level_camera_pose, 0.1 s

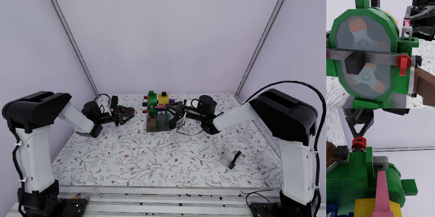R 14 409 467, -93 -2 36, 2 -100 0, 17. L -177 452 472, 96 0 26, 26 0 -96, 45. Camera 598, -1 67 74, 100 2 0
R504602367407498536502400500017 L456613368596500526526500404045

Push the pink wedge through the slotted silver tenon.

R503603367406498535502400500000 L456613368596500526526501404045
